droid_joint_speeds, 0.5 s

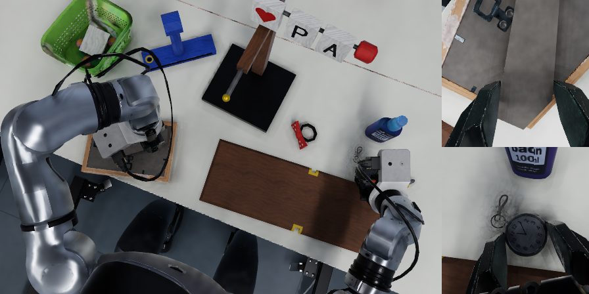R joints -29 -47 -2 13 7 48 46, 348 -266 20, 59 26 -76, 38 -92 -1, 40. L joints -114 53 -118 2 64 -69 0, 240 159 45, -8 8 -99, 66 75 1, 44. Camera 133 -37 833, 18 7 -98, 37 -93 0

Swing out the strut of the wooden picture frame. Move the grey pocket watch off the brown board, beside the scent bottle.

[0.03, 0.01, 0.00, 0.03, 0.01, -0.06, 0.00, 0.65, -0.04, 0.13, -0.29, 0.18, -0.80, 0.13, -0.51, 0.59]
